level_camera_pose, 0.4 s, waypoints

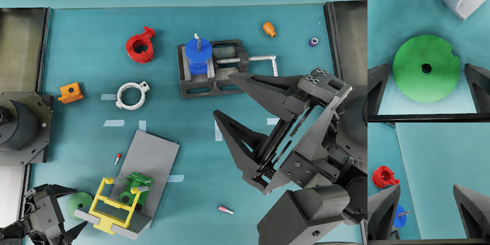R 51 298 99, -72 26 65, 24 -78 58, 53. L -281 659 -66, 45 86 22, 45 0 -89, 77. Camera 673, -2 97 23, 100 2 0
R513574275428526565524422558053 L430665234545586522545500411077

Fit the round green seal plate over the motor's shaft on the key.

R513574275428526565524422558054 L430665234545586523546500411056
